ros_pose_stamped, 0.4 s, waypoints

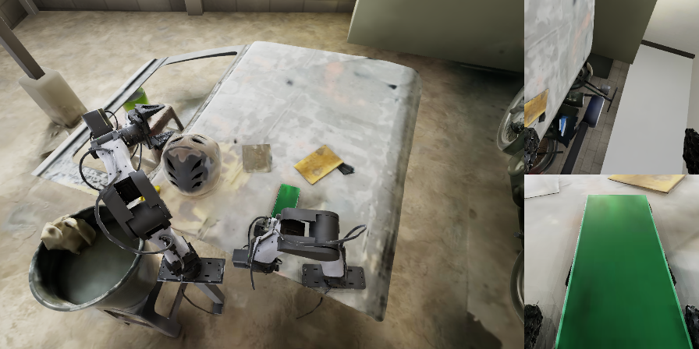R 169 -50 22, 88 -22 -41, -25 -97 -2, 94. L 385 324 292, 71 -69 -14, 26 7 96, 94. Camera -192 -3 935, 52 2 -85, 5 -100 1
right_pose: {position: {x: 0.1692, y: -0.0495, z: 0.0219}, orientation: {x: 0.833, y: -0.112, z: 0.539, w: 0.060}}
right_gripper: {position: 0.0937}
left_pose: {position: {x: 0.3849, y: 0.3236, z: 0.2919}, orientation: {x: 0.656, y: 0.374, z: 0.184, w: 0.629}}
left_gripper: {position: 0.0940}

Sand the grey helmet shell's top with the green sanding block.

right_pose: {position: {x: 0.1679, y: -0.0535, z: 0.0142}, orientation: {x: 0.833, y: -0.104, z: 0.539, w: 0.065}}
right_gripper: {position: 0.0936}
left_pose: {position: {x: 0.3850, y: 0.3243, z: 0.2917}, orientation: {x: 0.657, y: 0.374, z: 0.183, w: 0.628}}
